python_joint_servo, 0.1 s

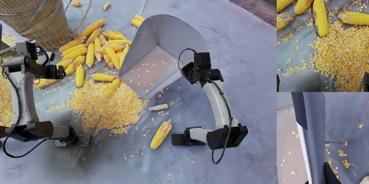R joints 6 72 75 -54 -1 60, 329 -309 275, 63 9 -77, -60 -57 -56, 4. L joints 12 78 99 -85 6 11, 278 392 322, 46 0 -89, 0 -100 0, 98. Camera -166 -32 972, 46 -1 -89, 0 -100 1
right.servo_j([0.112, 1.249, 1.304, -0.940, -0.019, 1.044])
right.gripper.move(0.004)
left.servo_j([0.214, 1.364, 1.735, -1.477, 0.102, 0.186])
left.gripper.move(0.098)

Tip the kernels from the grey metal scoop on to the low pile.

right.servo_j([0.300, 1.221, 1.326, -0.950, 0.240, 1.209])
right.gripper.move(0.000)
